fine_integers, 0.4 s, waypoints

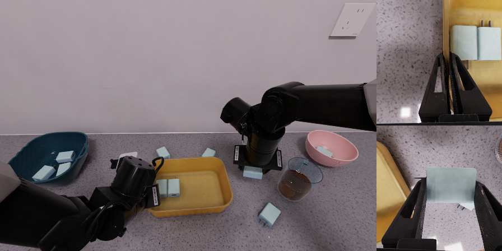R 394 -149 109, 23 -17 -96, -28 -96 11, 47. L 360 143 64, 68 -7 -73, 7 -98 16, 7. Camera 120 31 489, 77 -1 -64, -1 -100 0
39417,-14853,10902,29484,-3949,3797,4711,36014,14257,6402,28050,1808,10910,666

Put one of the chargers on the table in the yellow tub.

39509,-8016,12714,31050,3371,2974,233,36022,14243,6405,28057,1802,10907,194
